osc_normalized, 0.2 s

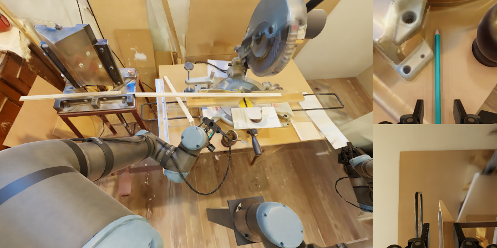R 264 -946 3, 97 -23 0, 0 1 -100, 31. L 358 -168 39, 29 -33 -90, -75 -66 -1, 39. Camera 78 -1 775, 46 -11 -88, -13 -99 5

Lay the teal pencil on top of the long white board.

[-0.026, 0.124, 0.001, -0.004, 0.002, -0.347, 0.31, 0.018, -0.017, -0.046, 0.000, 0.000, 0.000, 0.10]
